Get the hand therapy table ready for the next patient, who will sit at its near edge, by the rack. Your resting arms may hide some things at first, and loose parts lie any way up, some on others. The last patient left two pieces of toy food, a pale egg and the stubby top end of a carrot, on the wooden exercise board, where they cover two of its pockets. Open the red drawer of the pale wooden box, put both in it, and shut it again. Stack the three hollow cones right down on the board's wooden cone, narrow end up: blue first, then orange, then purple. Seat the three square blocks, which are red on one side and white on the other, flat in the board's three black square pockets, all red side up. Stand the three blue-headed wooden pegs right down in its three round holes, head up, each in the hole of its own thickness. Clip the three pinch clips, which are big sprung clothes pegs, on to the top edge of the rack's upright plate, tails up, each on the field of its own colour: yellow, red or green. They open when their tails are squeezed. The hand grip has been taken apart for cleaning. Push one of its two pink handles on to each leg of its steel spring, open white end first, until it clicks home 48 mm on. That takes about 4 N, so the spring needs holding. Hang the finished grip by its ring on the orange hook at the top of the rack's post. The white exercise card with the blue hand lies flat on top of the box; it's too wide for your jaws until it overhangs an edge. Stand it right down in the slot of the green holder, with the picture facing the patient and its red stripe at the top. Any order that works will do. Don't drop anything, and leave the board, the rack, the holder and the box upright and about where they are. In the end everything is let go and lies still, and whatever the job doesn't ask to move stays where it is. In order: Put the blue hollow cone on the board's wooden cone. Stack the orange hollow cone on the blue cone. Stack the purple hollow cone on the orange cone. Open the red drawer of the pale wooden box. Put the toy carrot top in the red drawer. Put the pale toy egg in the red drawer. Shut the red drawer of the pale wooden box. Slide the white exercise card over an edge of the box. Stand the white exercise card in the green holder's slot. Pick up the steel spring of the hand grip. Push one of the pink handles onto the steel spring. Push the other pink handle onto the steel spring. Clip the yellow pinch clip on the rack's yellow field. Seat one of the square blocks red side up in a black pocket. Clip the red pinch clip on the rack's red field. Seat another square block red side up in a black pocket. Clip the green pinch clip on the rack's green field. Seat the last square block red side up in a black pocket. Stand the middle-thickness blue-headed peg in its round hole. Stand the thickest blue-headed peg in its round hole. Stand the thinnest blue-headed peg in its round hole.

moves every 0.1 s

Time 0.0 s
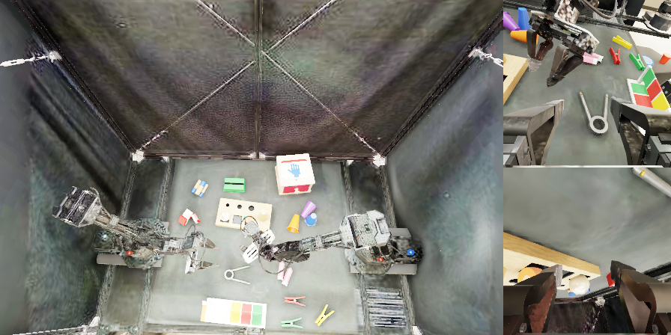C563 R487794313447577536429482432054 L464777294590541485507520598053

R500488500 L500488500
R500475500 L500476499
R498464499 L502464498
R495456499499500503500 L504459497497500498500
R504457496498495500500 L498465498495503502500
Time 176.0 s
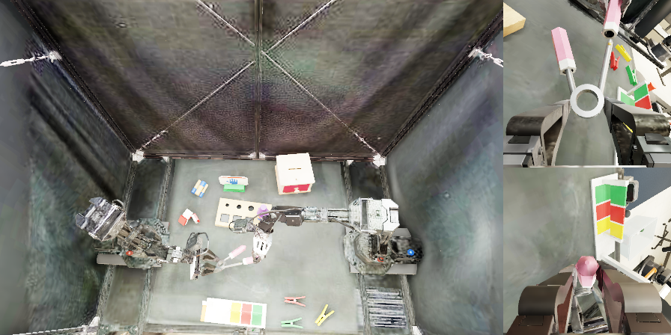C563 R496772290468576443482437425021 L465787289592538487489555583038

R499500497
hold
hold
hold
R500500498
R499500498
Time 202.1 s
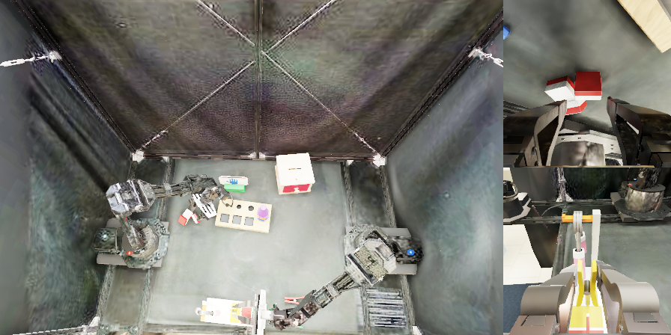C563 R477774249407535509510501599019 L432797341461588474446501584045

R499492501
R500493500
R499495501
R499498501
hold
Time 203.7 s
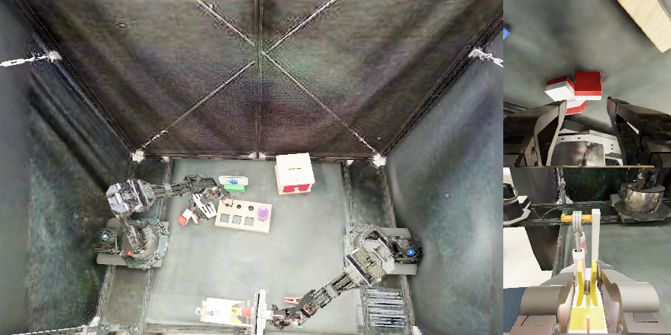C563 R476775249406533509510502599019 L432797341461588474446501584045

R501517500
R501517500
R501518500502500498490
R500518500502500498490
R501517500
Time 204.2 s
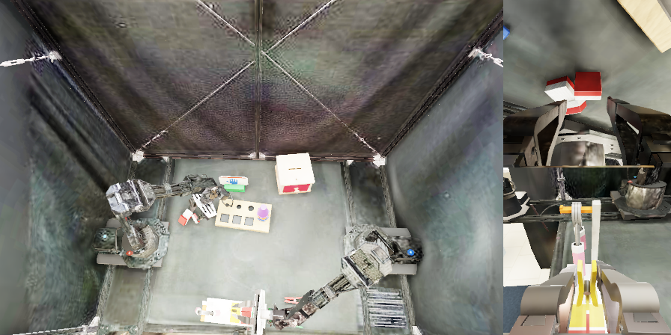C563 R476778249406534509510502599019 L432797341461588474446501584045

R500513500
R501510500
R501509500
R501510500
R501509500
R501509500
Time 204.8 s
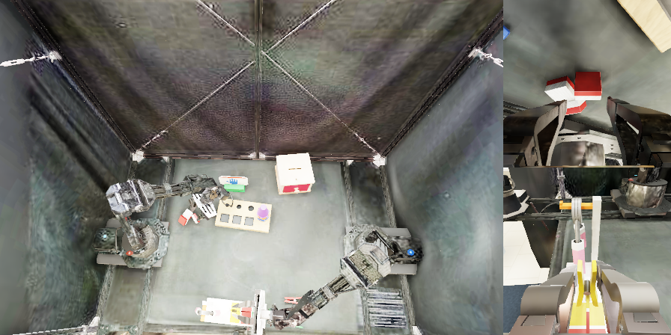C563 R476780249406534509510501599019 L432797341461588474446501584045

R500506500
R500504500
R500503500
hold
hold
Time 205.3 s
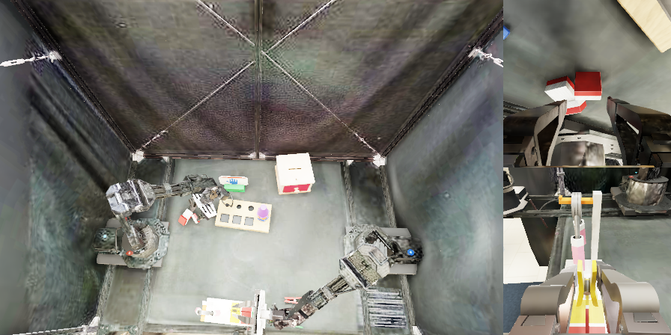C563 R476781249407535509510500599019 L432797341461588474446501584045

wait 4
L501502500
L500506500
L500506500
L499507500499500502500
L498508499
L499507499
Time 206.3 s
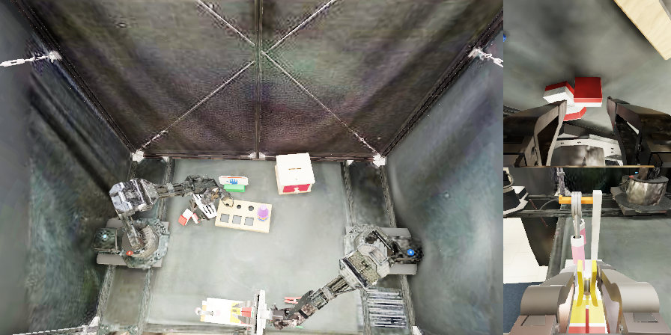C563 R476781249407535509510500599019 L433800341460588474446500584045

L499507500
L499508500
L498507499
L497508499499500502500
L497509499
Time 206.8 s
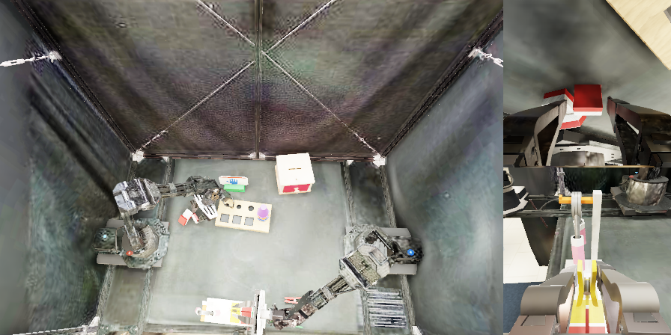C563 R476781249407535509510500599019 L433803342459587473446500584045

L498507499
L498507500
L499508499
L498507500
L497504499
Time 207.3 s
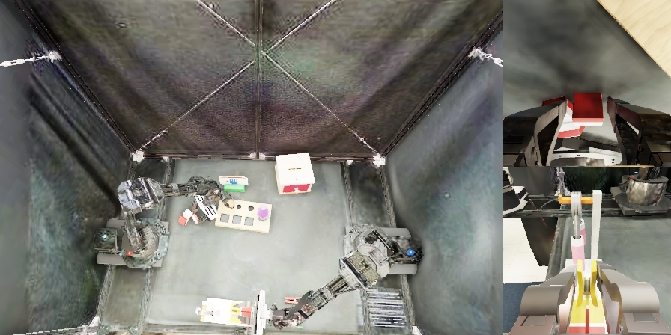C563 R476781249407535509510500599019 L433806342459587473446500584045

L497502499
L497502499
L497502499
L497501499
L497501499
hold
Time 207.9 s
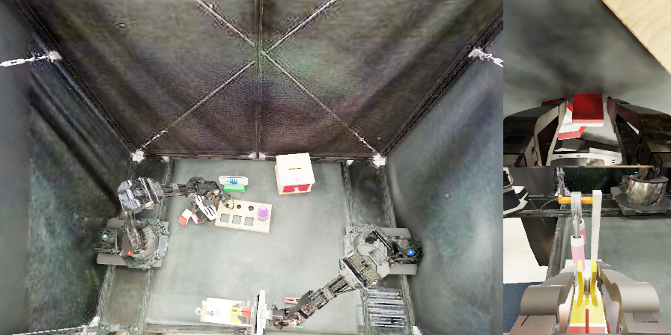C563 R476781249407535509510500599019 L432806341459587473446500584045

hold
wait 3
R500500500500500499528 L500500500499500501460
R500500500500500499528 L500500500500500501460
R500499500500500500522 L501499501500500500467
R500498500500500500505 L502499501500500499467
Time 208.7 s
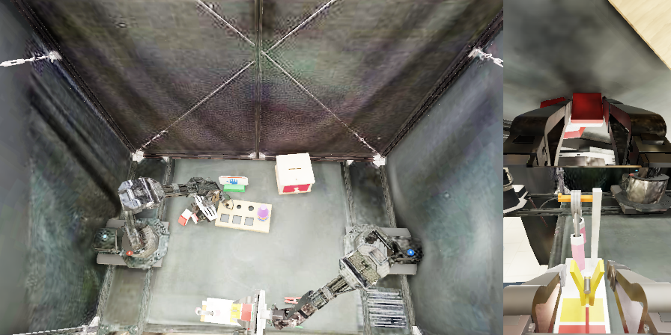C563 R476782249407536509510501599045 L432806341458586473446500584034

R499497500 L502499501500500499467
R500498500 L502499501
L502500501
L502499501
R500497500
hold
hold
R499498500
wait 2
R502494500 L500495500
R504487500 L501490501
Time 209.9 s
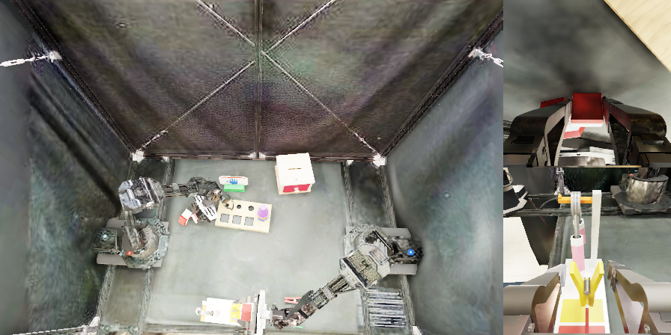C563 R476780249407536510511501599045 L432806341458586472446501584034

R507479500 L501483501
R511475498 L500478501
R522480499500499494500 L501481501506502495490
R532487499499499488500 L502486501511505490490
R540500498498498487500 L502491500513507489490
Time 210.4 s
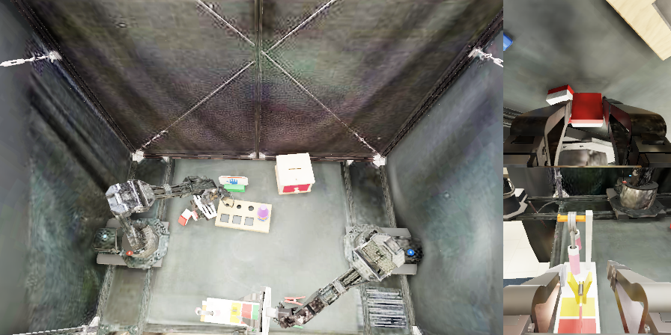C563 R483770251410541510511500599046 L434799342464591480449499586034

R545510498498499488500 L501494498512507490490
R543516499499499490500 L501495498510506492490
R543519499500498491500 L501495498510506492490
R544520501500499491500 L502496498510507491490
R541520502500499492500 L502497498509507491490
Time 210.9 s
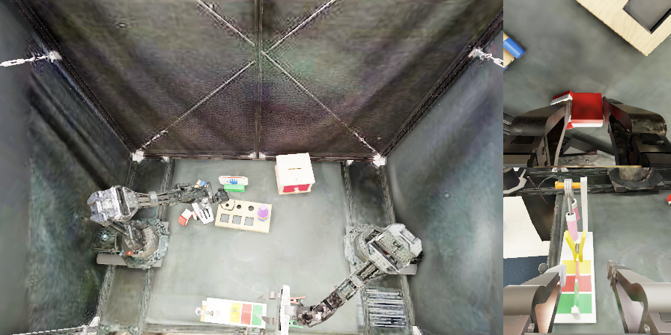C563 R500773252415553508511502599046 L436796342478598498457492590034

R541521503501499492500 L504498498508506491490
R543524503501499492500 L505497498508506491490
R541524503501499493500 L505498498508506491490
R541524502500499492500 L507498498508507490490
R542525503500499492500 L509498498508507490490
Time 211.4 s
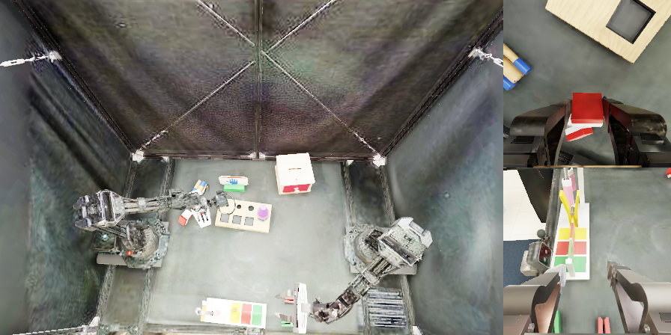C563 R516779253420560506510502599046 L440794342495599511464488593034

R541525504501500492500 L509498498507507491490
R541527504501499492500 L510498498507507490490
R542529505501499491500 L512499498507507490490
R540528506501499491500 L513498498507507490490
R538532505501499489500 L514499497506508489490
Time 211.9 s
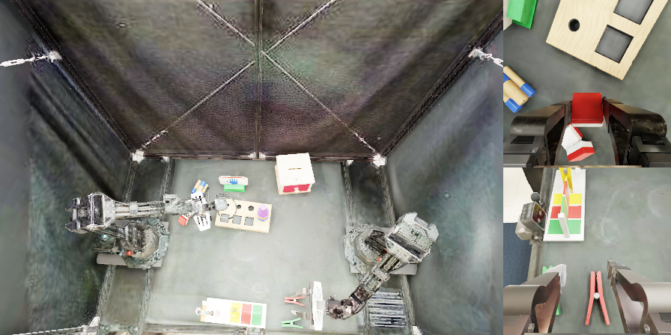C563 R531787255427568505510503600046 L447792342513597521472484595034

R536536507501500487500 L516499497506508489490
R533537506501500488500 L515499497505507490490
R525535507501499492500 L521499497505509488490
R518534506502499495500 L527498497506510485490
R513530506503499496500 L533497496506511483490
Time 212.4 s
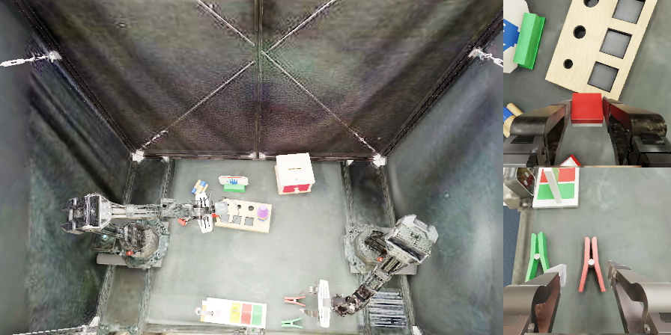C563 R539797256434575503511505599046 L458789342536590526481480596034

R511525505504499497500 L537496494505512483490
R509519505504499497500 L539498493503512483490
R509515504503498497500 L540501494502512484490
R508513504503499497500 L526503495501508489490
R508512504503499497500 L526503496500508489490
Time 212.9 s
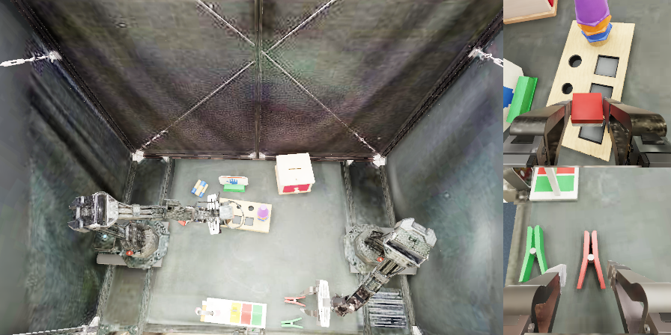C563 R540799256434575503510504599046 L474787340561576521492479597034

R507512505503500497500 L532503497499510487490
R507512505503500497500 L525503497498507491490
R506509504503499498500 L527502497496508489490
R504506502 L533501497495510487490
R503504501 L524501498497509490490
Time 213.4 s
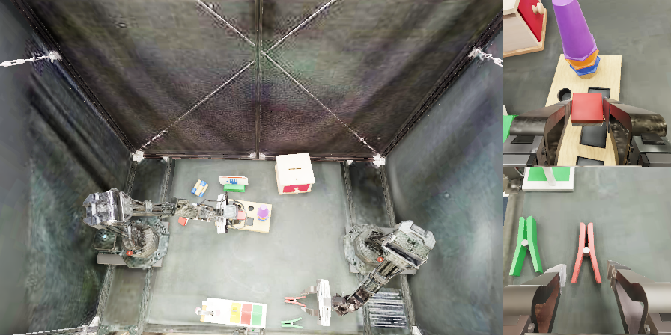C563 R542802257436576505509501600046 L486787338575565510501484599034

L521503497495509490490
L522506496492510489490
L517504497493508491490
L511508498491508492490
L508512496488509491490
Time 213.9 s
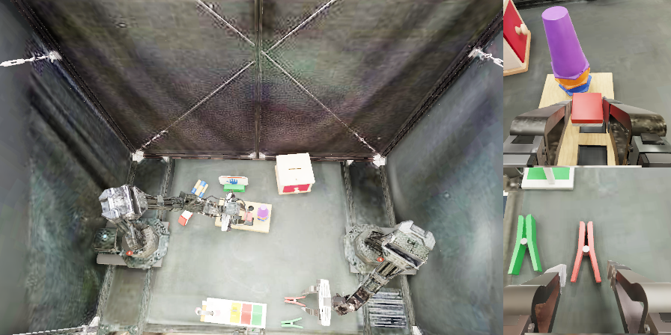C563 R542803257436576505509501600046 L493790337584554493513493599034

L505509498490506493490
L502507499494503496490
L500509497497501499490
L499510497
L499509498
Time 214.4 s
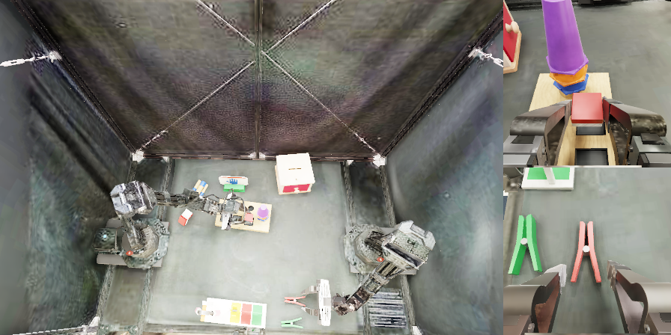C563 R542802257436576505509501600046 L494793337586550487516499599034

L498510497
L497510497
L495512497
L495510497
L495508497
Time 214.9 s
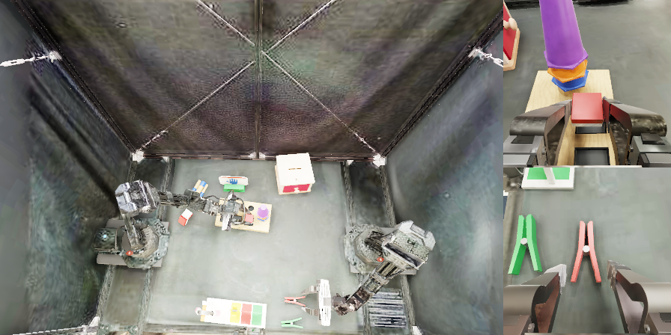C563 R542803257436576505509501600046 L494795337586549486516499599034

L495506497
L495506497
L496506497
L496505497
L496504498
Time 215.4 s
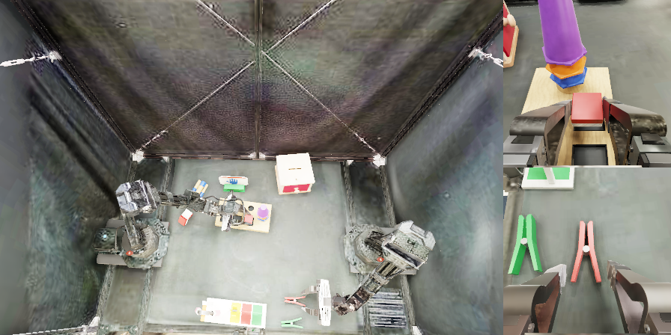C563 R542803257436576505509501600046 L493796336586550486516500599034

L497503498
hold
hold
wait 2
L501503500500500499490
L502506500501501499490
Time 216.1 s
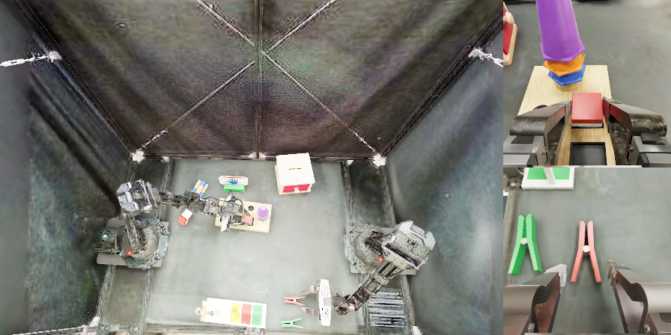C563 R542803257436576505509501600046 L493797336586549486516500599034

L502506501
L502504501
L502500502
L502498501
L502498501
L502498501
L502498501
L502498500
L502498501
L501499501
L502499501
L502499501
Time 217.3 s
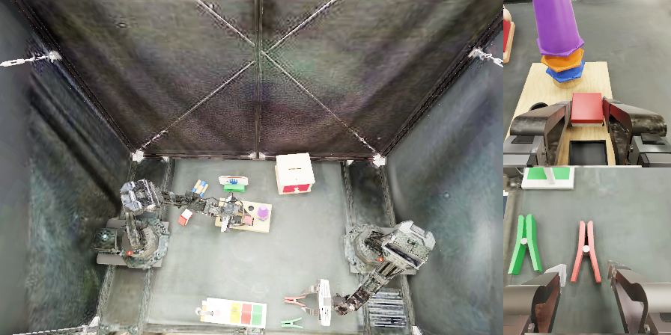C563 R542803257436576505509501600046 L493799336586549485517499599034

L501499501
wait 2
L501502500
L501504500
L500506500
L499507499
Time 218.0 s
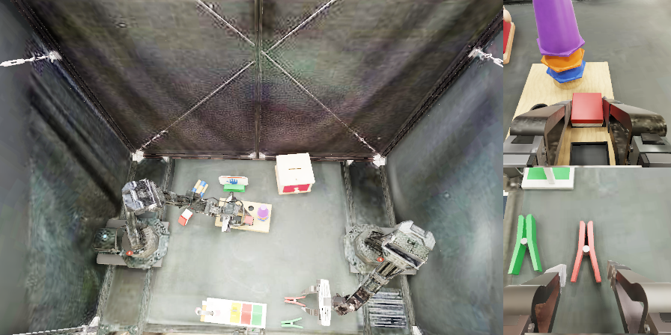C563 R542803257436576505509501600046 L493799336586549485517499598034

L500506500
L499506500
L499504501
hold
L499502500
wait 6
L499501501
hold
hold
R500502499
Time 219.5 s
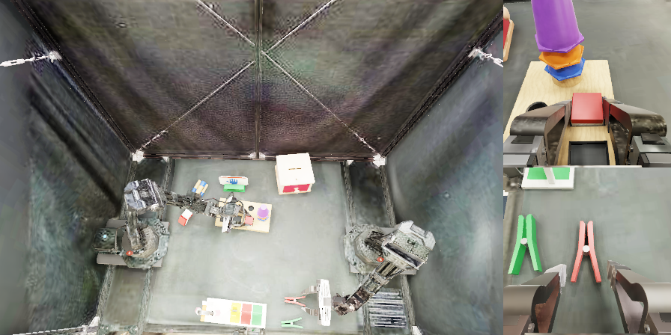C563 R542803257436576505509501600046 L493801336586549485517499599034

R500505499
R500506500
R500507500
R500508499
R501507500
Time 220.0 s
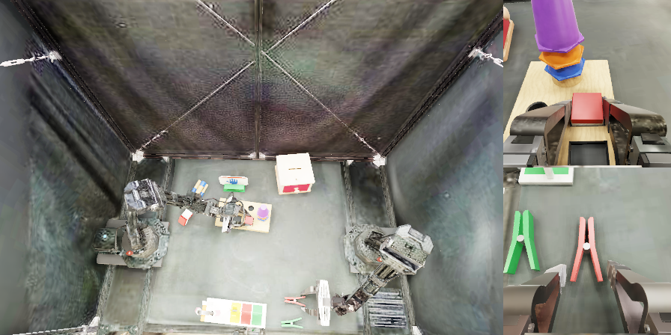C563 R542805257436576505509501600046 L493801336586549485517499599034

R501507500501500499500
R501507500
R500506500
R500503499
hold
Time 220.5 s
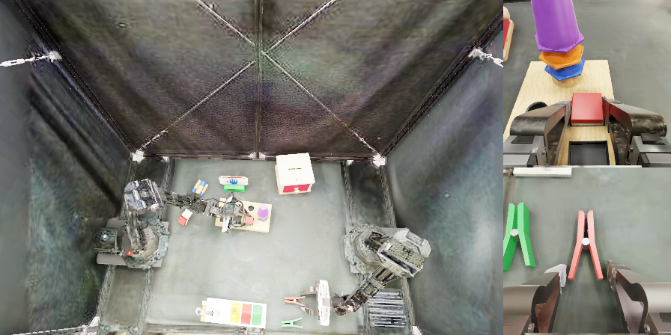C563 R542808257436577506509500600046 L493801336586549485517499599034

hold
hold
R499500499499500500460 L499500500500500500514
R499499499499500500460 L499501500500500499514
R499499499500500500468 L499501500499499500512
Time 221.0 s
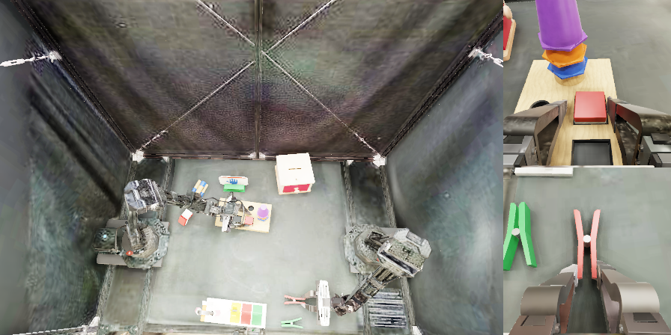C563 R542808257436577505509500600019 L493801337586549486517499599046

R499500500500500500482 L500500497
R499499500500500500482 L500500496
R499500500500501500482 L500500496
L500500498
L499500497
L500500497
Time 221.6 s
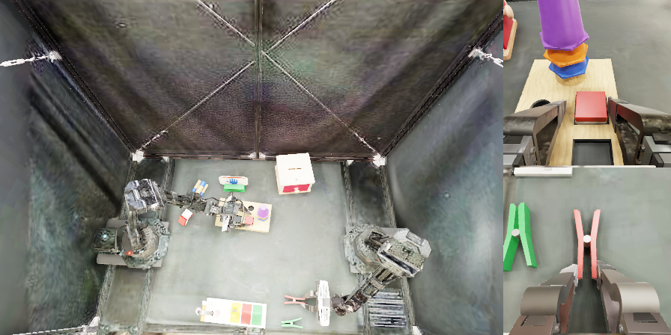C563 R542808257437577506510501600019 L493801337586549486516500599047

L500500497
L500500498
L500500498
L500499498
L500499498
L500499498
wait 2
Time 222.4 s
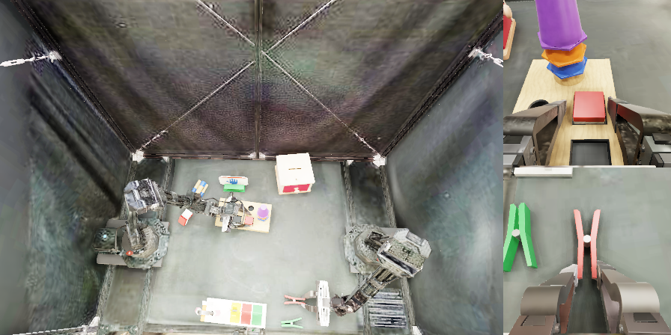C563 R542808257437577506510501600019 L493801337586549486516500599047

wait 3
R500495500 L500494501
R500490500 L500488501
R500483500 L501480501
R498477499 L501473503
R498479498493506502490 L495466504504493502500
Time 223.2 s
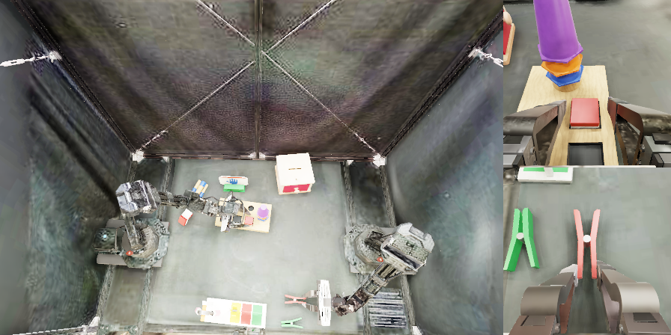C563 R542803257437578506510500600019 L492795336585551486516500599047

R497482497487512503490 L490461506506486505500
R496485497485515503490 L479465504505483507500
R494486498485515503490 L470471506502481508500
R494489498489511503490 L475481507500485505500
R493490498490510503490 L473486507499486505500
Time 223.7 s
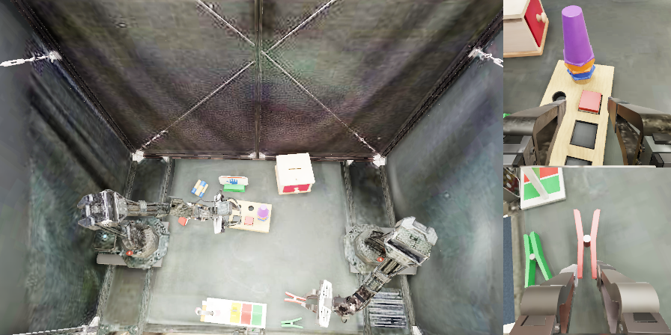C563 R542799256436577504527518595019 L482783337580560508494495600047

R492488498489512503490 L468489506498485506500
R492488499489511502490 L468490506498486506500
R491488499489512503490 L466492505496486505500
R490488499488513503490 L463494506495485505500
R490488498489512503490 L464495505495486505500
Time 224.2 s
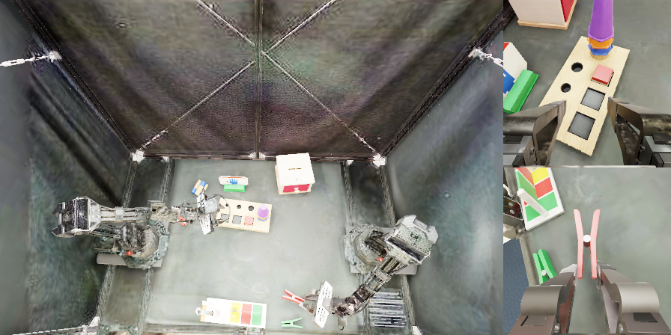C563 R539796256435576504541531585019 L467779338571567521473498596047

R489487498488512503490 L463498504494486506500
R488487498487513503490 L462499504494486506500
R489487497488512503490 L466500503495487506500
R488487497488512503490 L465502504493486506500
R486486497487513503490 L463503504492485506500
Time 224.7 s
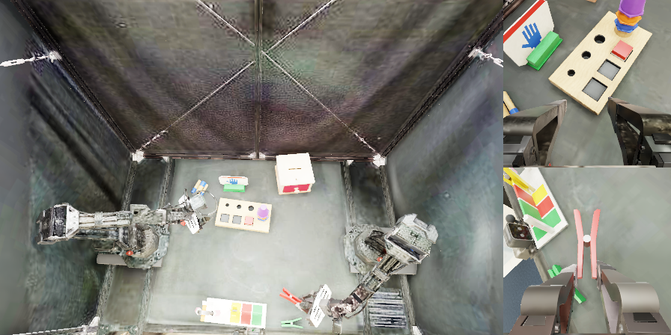C563 R535793255433574504554545571019 L450779339560575528453504588047

R488487498488512503490 L470503504493488505500
R486486497487513503490 L470505505492486507500
R484484497485515504490 L465507505491484509500
R482483497484517504490 L465508505489482510500
R480482497484517504490 L467509504488482511500
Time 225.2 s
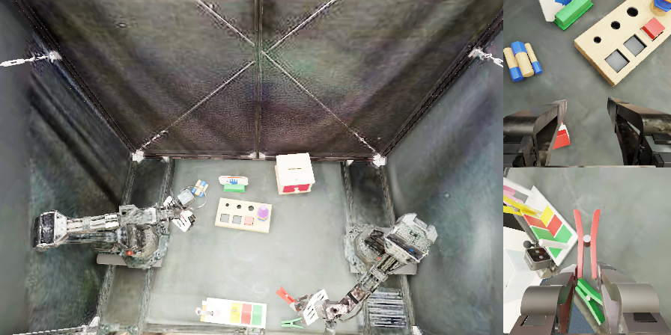C563 R530789254431572504565559549019 L435781340545585529435509575047

R480482497483517504490 L467512504489482511500
R480484497483517504490 L467513504491483510500
R480485497484516504490 L469521502493487511500
R481485497485515504490 L471529501493491513500
R485488498488511503490 L479526500494495512500
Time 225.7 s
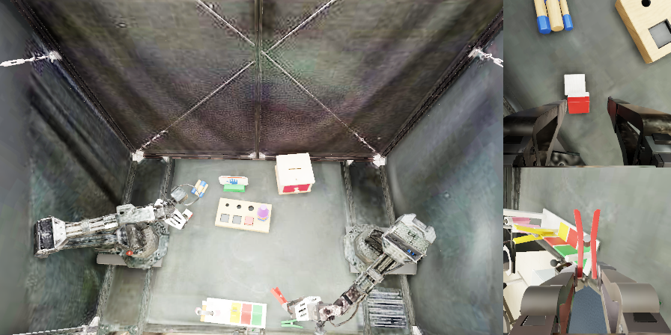C563 R522783253429570504569570519019 L421789340526593525420505560047

R484487497487512503490 L487523500497497508500
R480485497485514504490 L492522500499499504500
R478484496483516504490 L496518500
R477483496483516504490 L498513501
R477483497482516504490 L499508501
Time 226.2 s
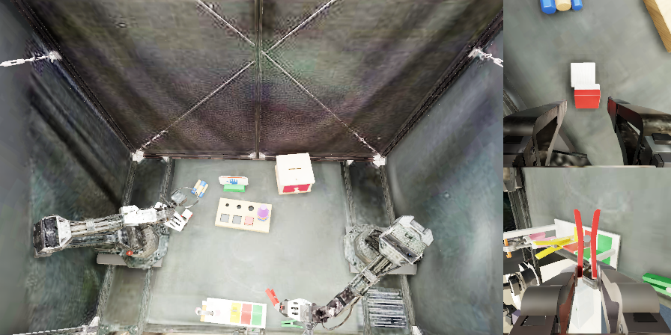C563 R515779252427568504567573490019 L418796339522594524419503559047

R477483497482516505490 L499505501
R477482497482516505490 L500502502
R477482495482516504490 L500502502
R477482496482516504490 L500501502
R477482497481516505490 L500501502
